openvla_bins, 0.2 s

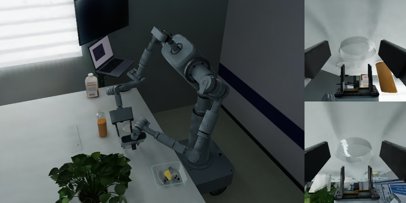R -190 222 2021, 19 98 4, 94 -19 28, 88. L -145 289 1925, -18 39 90, -94 18 -27, 88. Base. Head 0 60. Camera 1373, 0 -83 -56

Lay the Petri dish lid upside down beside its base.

126 119 126 128 128 128 255 129 123 120 128 128 128 255 128 128 128 128 128
